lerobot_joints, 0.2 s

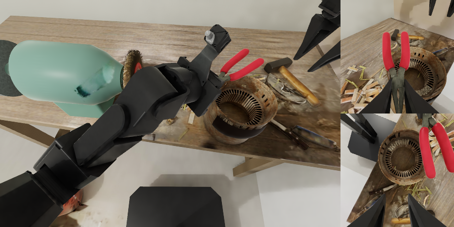R joints -104 59 101 -102 -94 69 70, 450 -234 257, -11 28 -95, 93 36 0, 33. L joints 27 -12 -50 128 26 11 -67, 447 -74 202, 52 -74 -42, -82 -57 -3, 18. Torso joints 13. Base. Camera 217 26 458, 50 1 -87, 0 -100 -1
{"right_j1.pos": -103.5, "right_j2.pos": 58.6, "right_j3.pos": 101.2, "right_j4.pos": -101.5, "right_j5.pos": -94.2, "right_j6.pos": 68.8, "right_j7.pos": 69.8, "right_grip.pos": 33, "left_j1.pos": 27.0, "left_j2.pos": -12.0, "left_j3.pos": -50.0, "left_j4.pos": 127.8, "left_j5.pos": 26.2, "left_j6.pos": 11.2, "left_j7.pos": -67.0, "left_grip.pos": 18, "t1.pos": 12.7, "forward.pos": 0.0, "left.pos": 0.0, "turn_left.pos": 0.0}

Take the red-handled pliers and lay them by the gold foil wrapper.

{"right_j1.pos": -103.9, "right_j2.pos": 59.7, "right_j3.pos": 101.5, "right_j4.pos": -100.6, "right_j5.pos": -94.3, "right_j6.pos": 70.6, "right_j7.pos": 69.9, "right_grip.pos": 34, "left_j1.pos": 21.8, "left_j2.pos": -10.9, "left_j3.pos": -50.9, "left_j4.pos": 130.2, "left_j5.pos": 14.6, "left_j6.pos": 16.4, "left_j7.pos": -67.5, "left_grip.pos": 0, "t1.pos": 12.7, "forward.pos": 0.0, "left.pos": 0.0, "turn_left.pos": 0.0}
